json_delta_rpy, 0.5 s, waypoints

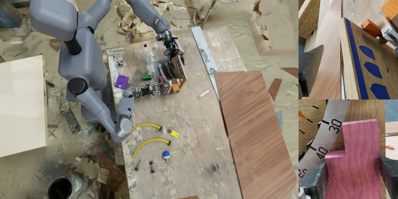R 541 -142 93, 99 17 -1, 17 -99 1, 56. L 629 -66 262, 35 -89 -31, -62 3 -78, 79. Camera 379 -507 1088, 3 26 -96, 100 -8 1

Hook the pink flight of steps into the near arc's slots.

{"right": {"position": {"x": 1.3, "y": -0.8, "z": -6.2}, "rotation": {"roll": 0.0, "pitch": -0.1, "yaw": -0.2}, "grip": 0.17}, "left": {"position": {"x": 0.1, "y": 0.2, "z": -0.2}}}
